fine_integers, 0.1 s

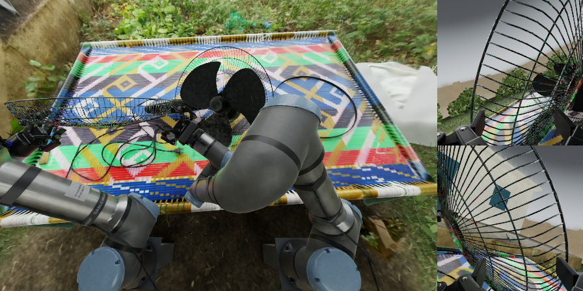R 487 204 258, 56 81 18, 74 -59 33, 88. L 465 599 257, 63 -75 20, -68 -66 -32, 88. Camera 87 -5 754, 48 0 -88, 0 -100 0
48673,20409,25838,-13885,-10676,-20091,8760,46488,59928,25692,14489,-9983,20781,8760

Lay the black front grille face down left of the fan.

48398,20856,25175,-13969,-11000,-19560,8721,46520,59981,25056,14489,-10329,20196,8760
